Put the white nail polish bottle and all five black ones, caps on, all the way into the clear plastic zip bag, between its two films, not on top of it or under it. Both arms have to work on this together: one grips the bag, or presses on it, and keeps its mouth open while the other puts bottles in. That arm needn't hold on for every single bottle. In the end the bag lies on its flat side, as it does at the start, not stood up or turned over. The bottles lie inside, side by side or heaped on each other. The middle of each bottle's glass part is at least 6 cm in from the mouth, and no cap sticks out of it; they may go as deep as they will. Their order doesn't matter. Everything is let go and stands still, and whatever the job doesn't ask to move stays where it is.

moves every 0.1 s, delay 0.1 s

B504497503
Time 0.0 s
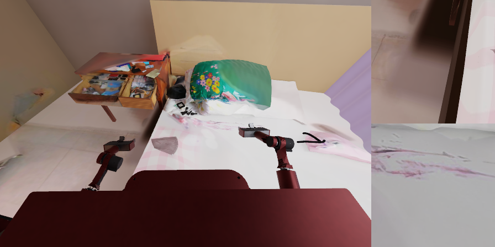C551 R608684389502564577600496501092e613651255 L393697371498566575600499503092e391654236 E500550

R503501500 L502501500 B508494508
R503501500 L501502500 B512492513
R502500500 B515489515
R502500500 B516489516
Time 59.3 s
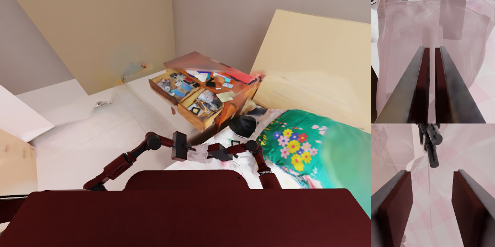C551 R529692338426567511566575495027e605654256 L515681342579561506501508400003e405647278 E500550

R529474497
R536470501501496497508
R537470505502493495508
R540468513504491492522
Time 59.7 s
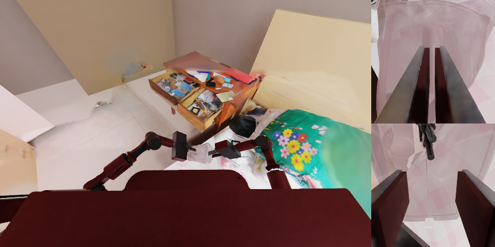C551 R541683338428569508569572499034e612653259 L515681342579561506501508400003e405647278 E500550

R540469516504489489520
R524481512502493494500
R506495504
hold
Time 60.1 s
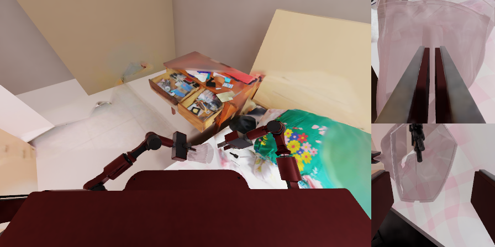C551 R553672343435575504575565510055e620648271 L515681342579561506501508400003e405647278 E500550

hold
hold
R500503501501499499500e501499502
R499512503503494495500e503497506
R498524506506489491500e505494513
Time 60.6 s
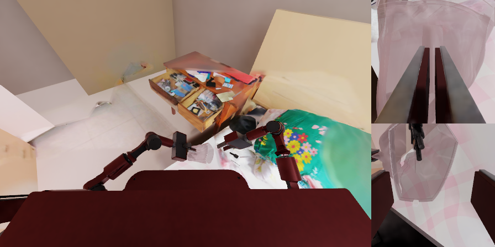C551 R553674343435576503576564513055e620648272 L515681342579561506501508400003e405647278 E500550

R502535510508484488500e508492518
R510544512508481485500e510489522
R520549515509479482500e511486525
R533552517509477480500e513484525
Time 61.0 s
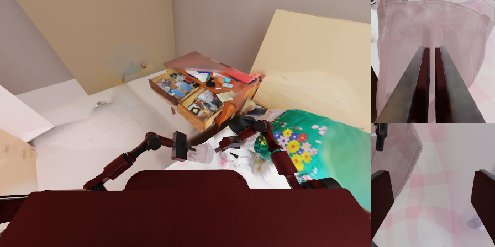C551 R554690347451587498579545541055e623644280 L515681342579561506501508400003e405647278 E500550

R546552520508477478500e514482526
R555545521507479479500e514482524
R559536521506481480500e513483520
R557528520504484482500e511485518
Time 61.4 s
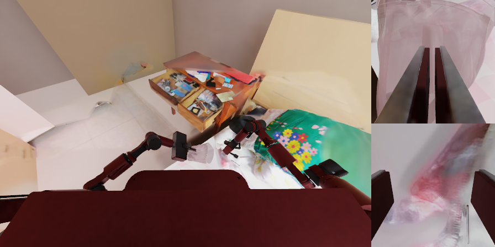C551 R574712355481598498569515571055e629637290 L515681342579561506501508400003e405647278 E500550

R546519514502487486500e508488513
R529509510501493492500e505493508
R511503504501498497500e502497503
hold
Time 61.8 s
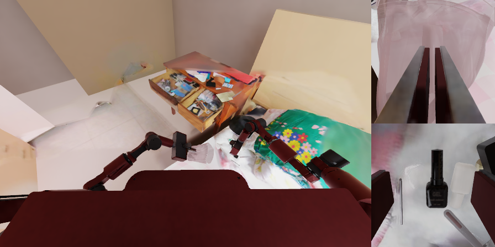C551 R590719361499600500559501581055e632632295 L515681342579561506501508400003e405647278 E500550

hold
hold
hold
R497504502500500500489
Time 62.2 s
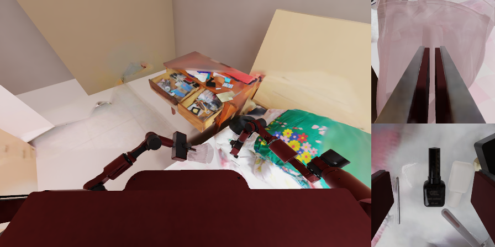C551 R591719361499600500558500581055e632632295 L515681342579561506501508400003e405647278 E500550

R494508504499500500489
R494510505499500500484
R493510505500500500486
R495510504500500500489
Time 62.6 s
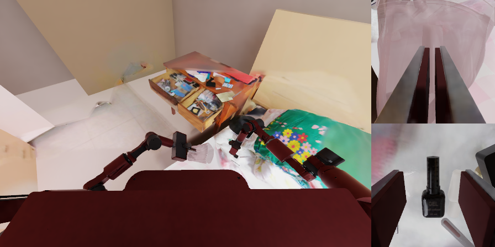C551 R589722363499600499559501581036e628632297 L515681342579561506501508400003e405647278 E500550

R496511503500500500491
R497512502
R499513500
R500513500e490506497
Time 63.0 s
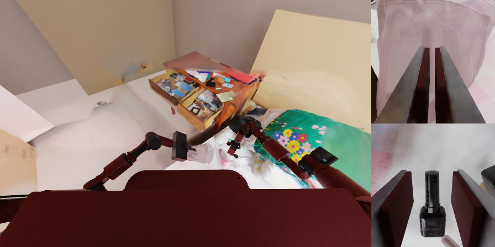C551 R588727364499600500559501581027e624633297 L515681342579561506501508400003e405647278 E500550

R500512500e490506497
R499512499
R500512499
R500506500500500500474
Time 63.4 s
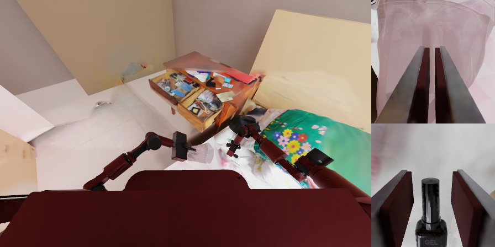C551 R588732364500600500559500581026e621635297 L515681342579561506501508400003e405647278 E500550

R499501500500500500474
R500500500500500500487
R500500500500500500487
R500500500500500500487
R500487500
R500473500
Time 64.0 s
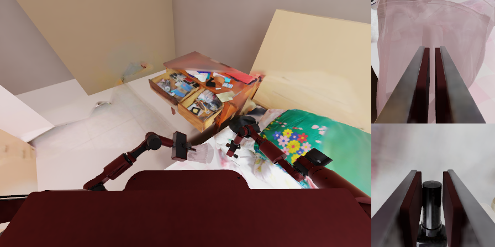C551 R587732364500600500559501581014e621635297 L515681342579561506501508400003e405647278 E500550

R501469500
R501469501
R501482501
R501496500
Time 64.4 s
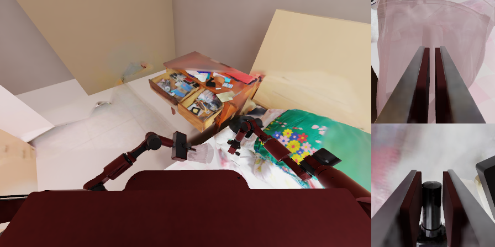C551 R587720364499600500558501581014e626633297 L515681342579561506501508400003e405647278 E500550

hold
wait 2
R489490496498506506490
R478480492496512511490
R474477490496513512490
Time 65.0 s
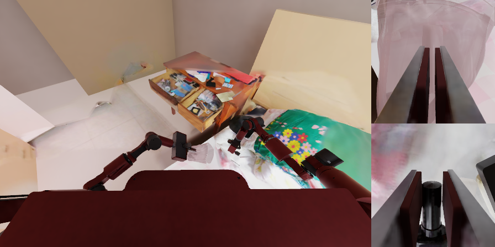C551 R585717363494600498564505577014e627633296 L515681342579561506501508400003e405647278 E500550

R475477490496513511490
R476478490496513511490
R475478491496513512490
R474477490495514512490
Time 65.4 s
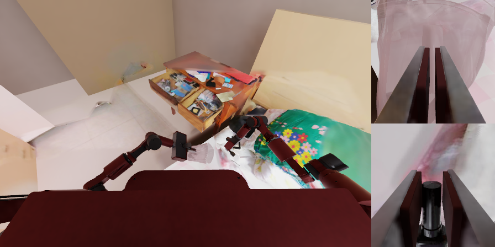C551 R574707358476597495576522562014e628635293 L515681342579561506501508400003e405647278 E500550

R475477490495514512490
R475478490496513511490
R475477490496513511490
R475477490496513512490
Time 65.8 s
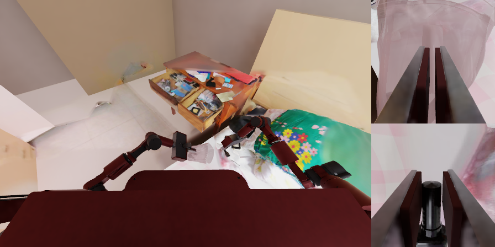C551 R563696354458591495582540542014e628638288 L515681342579561506501508400003e405647278 E500550

R475478490496513512490
R475478490496513512490
R475477490496513512490
R476480491496513511490
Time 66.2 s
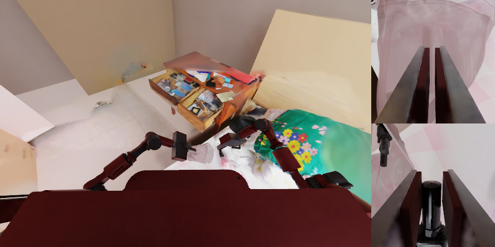C551 R552686350442582499580556522014e627642281 L515681342579561506501508400003e405647278 E500550

R478484493496513511490
R482493496496512511490
R486501498496512511490
R488506500497509508490
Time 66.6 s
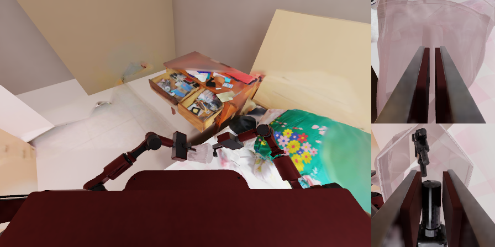C551 R544681348430571507571570503014e625647273 L515681342579561506501508400003e405647278 E500550

R490509501498505504490
R490509501499503502490
R490509501
R490509501
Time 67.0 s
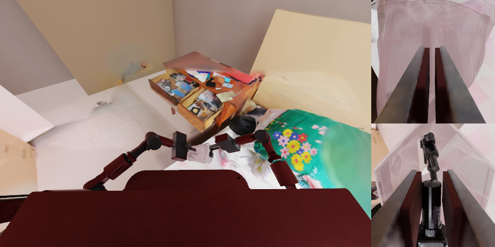C551 R539683348426566511566575496014e621649268 L515681342579561506501508400003e405647278 E500550

R490509501
R490509502
R490509502
R489509501
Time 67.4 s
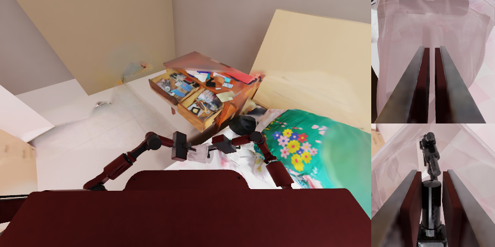C551 R535687349426566511566575495014e618650268 L515681342579561506501508400003e405647278 E500550

R490509501
R494505501500499500514
R498501500500500500514
hold
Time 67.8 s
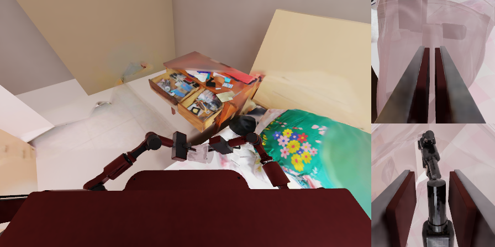C551 R532690349426566511566575496026e616650269 L515681342579561506501508400003e405647278 E500550

hold
hold
hold
R514487499
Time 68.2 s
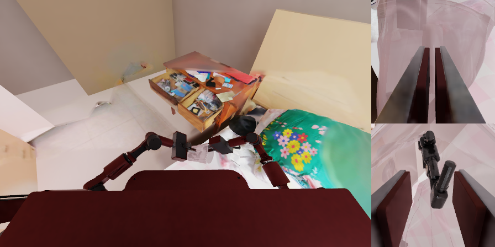C551 R531690349426566511566575496028e617650269 L515681342579562506501508400003e405647278 E500550

R529474498500499499500
R532470507503499496507
R530469515504499493507
R527469525506498489522
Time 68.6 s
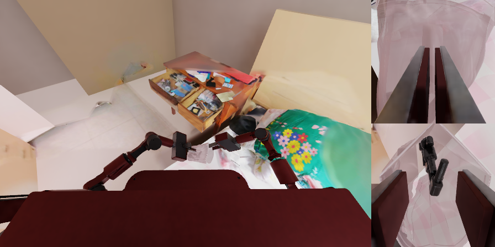C551 R541681350428569511569572498034e623647272 L515681342579562506501508400003e405647278 E500550

R524469534508497486521
R513481522505498491500
R503495506
hold
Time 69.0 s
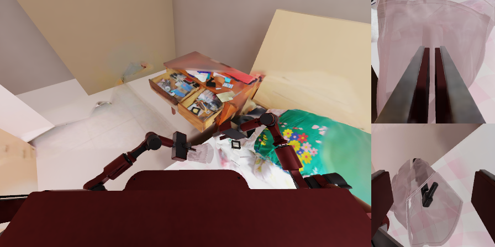C551 R549670360438577515578562506056e626641283 L515681342579562506501508400003e405647278 E500550

hold
hold
R499512507501500497500e497500502
R500544524505501489500e491499509
R506577540510499478500e485497515
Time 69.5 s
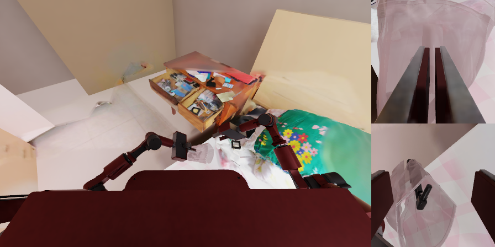C551 R549676363442580517581558506056e625641284 L515681342579562506501508400003e405647278 E500550

R519592547514495469500e481494520
R533585547517492466500e481493520
R536563540516489469500e484494517
R526534527511492480500e490495512
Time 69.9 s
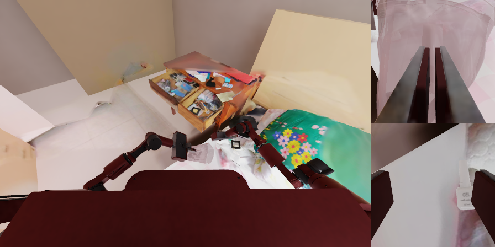C551 R559712382479592534596514522056e618639291 L515681342579562506501508400003e405647278 E500550

R509512511504497493500e496498504
R502501503
hold
hold
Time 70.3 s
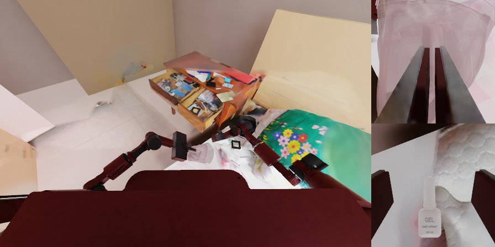C551 R564718387488591539596501528056e616638294 L515681342579562506501508400003e405647278 E500550

hold
R499505499500499499488
R498510498500499499488
R498512498501499500483
R499512498501499500486
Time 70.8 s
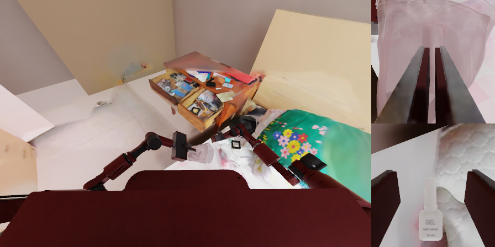C551 R563720387488591539596501528041e615638293 L515681342579562506501508400003e405647278 E500550

R499512499500499500494
R499512500
R500512499
R500512499
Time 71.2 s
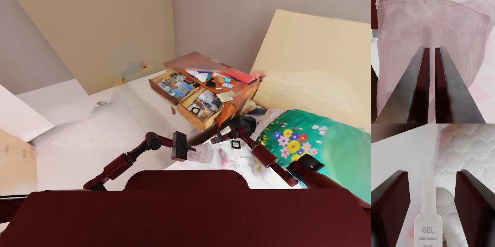C551 R563725387488591540595500530031e613639293 L515681342579562506501508400003e405647278 E500550

R500512500
R499511500
R499511500
R500510500
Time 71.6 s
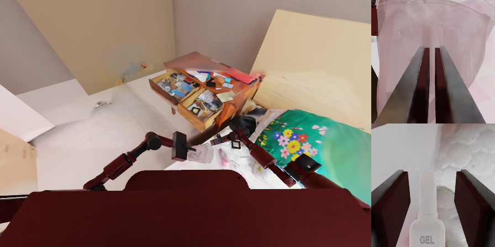C551 R563730387488591540595500530031e611639293 L515681342579562506501508400003e405647278 E500550

R500505500500500500469
R500502500500500500469
R500500500500500500487
R499500500500500500487
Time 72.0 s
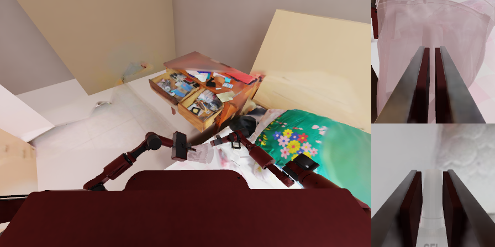C551 R563732387488591540595500530014e610640293 L515681342579562506501508400003e405647278 E500550

R500500500500500500487
R500486500
R500473500
R501470500
R501469500
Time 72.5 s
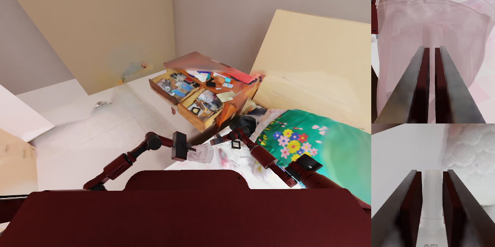C551 R562725386487591539595500530014e612639293 L515681342579562506501508400003e405647278 E500550

R501482500
R501496501
hold
hold
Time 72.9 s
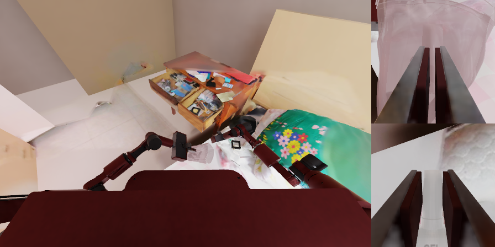C551 R562719386487591539595500530014e616639292 L515681342579562506501508400003e405647278 E500550

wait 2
R491485484496502506490
R482470468493503512490
R481466462493503514490
R482466462492504515490
R482466462492504515490
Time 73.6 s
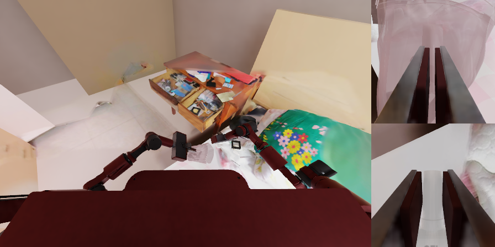C551 R556707374474591531595518525014e622641287 L515681342579562506501508400003e405647278 E500550

R482466463493503514490
R482466463492503514490
R481466463492503514490
R482469465493503514490
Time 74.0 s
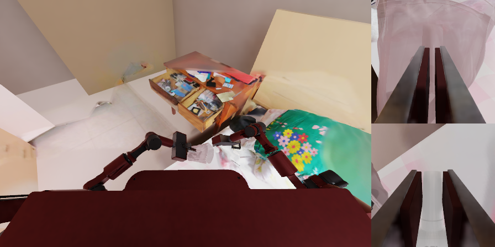C551 R548691358456587522590541516014e627643280 L515681342579561506501508400004e405647278 E500550

R482471466493503514490
R486484477492503514490
R490496487492503514490
R491504494492503514490
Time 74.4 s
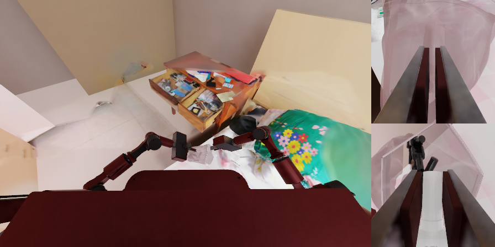C551 R541681346439578515579561506014e628646273 L515681342579561506501508400004e405647278 E500550

R492510498493503513490
R493511501495503509490
R492511501496502506490
R490509501498501504490
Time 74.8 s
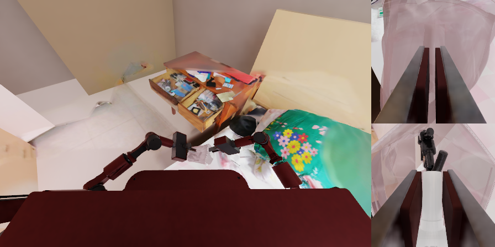C551 R538685345428568511569573497014e626648268 L515681342579561506501508400004e405647278 E500550

R490509501
R490509501
R490509502
R490509502
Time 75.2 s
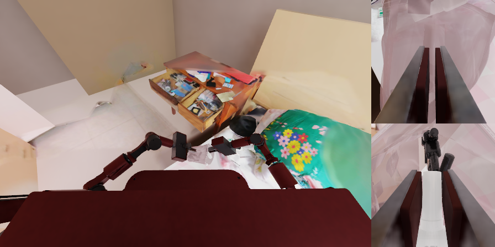C551 R534688346426566511566575495014e623649268 L515681342579561506501508400004e405647278 E500550

R490509502
R490509501
R490509501
R494505501500500499514
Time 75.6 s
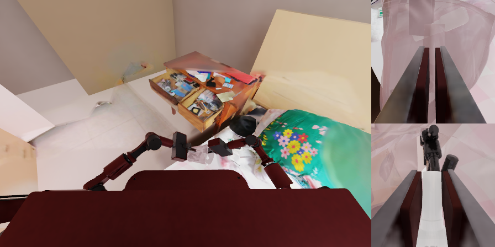C551 R530693346426566511566575495014e620650268 L515681342579561506501508400004e405647278 E500550

R498501500500500500514
hold
hold
hold
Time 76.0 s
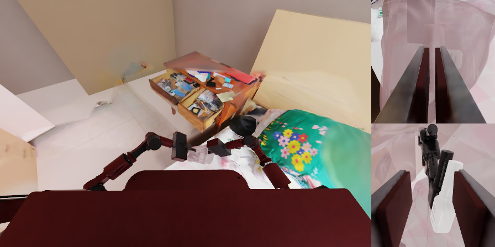C551 R529694346426567511567575495028e619650269 L515681342579562506501508400004e405647278 E500550

hold
R512490499
R523479497
R529475496
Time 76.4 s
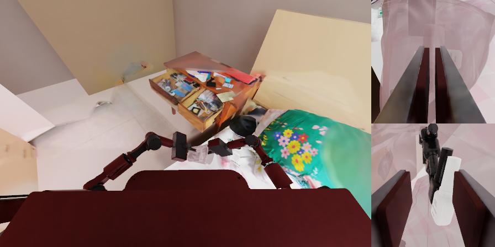C551 R532691346426567510567575496028e621649268 L515681342579562506501508400004e405647278 E500550

R530475495
R531474495500500499513
R531473495500500499513
R532472496500500500517
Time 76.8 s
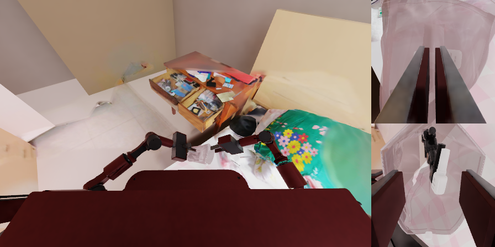C551 R544679344427567511567574496040e631647267 L515681342579562506501508400004e405646279 E500550

R533472495500500500514
R519484497
R505496500
hold
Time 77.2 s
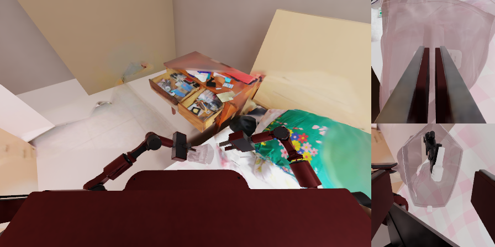C551 R555670343426567511567574496055e639644266 L515681342579562506501508400004e405647278 E500550

hold
L493495501498500493497
L487489500496500485497
L484489500495500483497
L484489499495500483497
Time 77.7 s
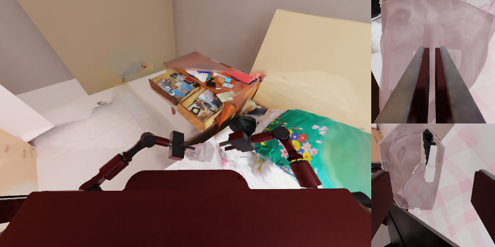C551 R555670343427567511567574496055e639644266 L512677342587549504501506400004e401647277 E500550

L483489500495500483497
L484489500495500484497
L484488500495499484497
L484488500495500483497
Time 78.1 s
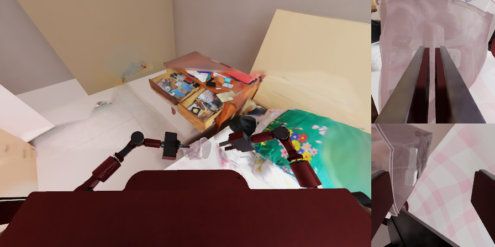C551 R555670343427567511567574496055e639644266 L505672343596526502502500400003e396649273 E500550

L484488500495500482497
L484487500495500482497
L491494499497500491497
L498498500
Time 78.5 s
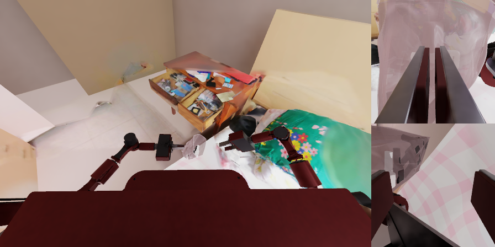C551 R555670343427567511567574496055e639644266 L498669342600503501501493400003e396650270 E500550

hold
hold
hold
B495500497
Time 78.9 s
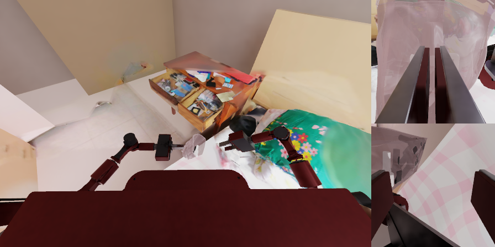C551 R555670343426567511567574496055e639644266 L497668342600502501501493400003e397650269 E500550

B490500495
B485499492
B482499491
B481499491
B480499490
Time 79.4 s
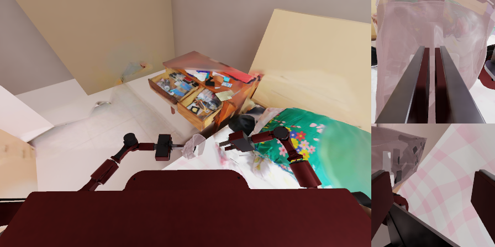C551 R555670342427567511567574495055e639644265 L498668341600502500500493400003e396649269 E500550

B480500490
B480500490
B480500490
B480499490
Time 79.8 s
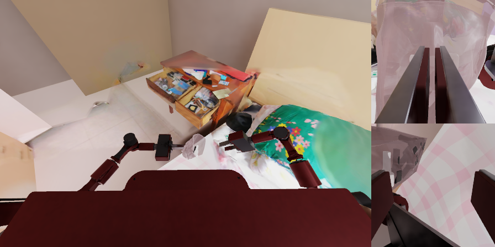C551 R555671342427567512567574495055e638645265 L497669341600502500500493400003e396651270 E500550

B480499490
B480499490
B480499490
B480500490
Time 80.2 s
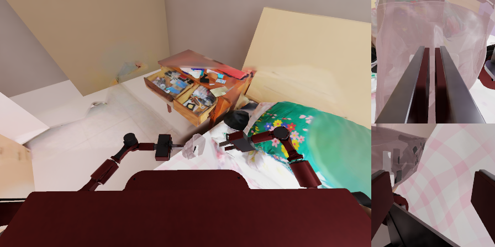C551 R558671343426567510567574497055e643645268 L500669341600502503503493400003e401650267 E500550

B481500489
B480500489
B480499490
B480499490
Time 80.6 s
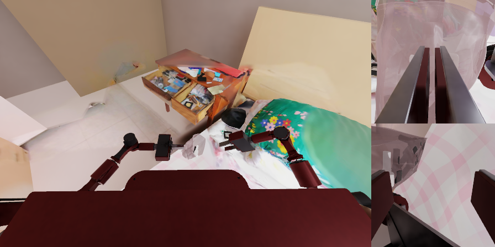C551 R554671342427567512567574495055e637645264 L496668341600502500500493400003e395650270 E500550

B480499490
B480499490
B481499490
B480499490
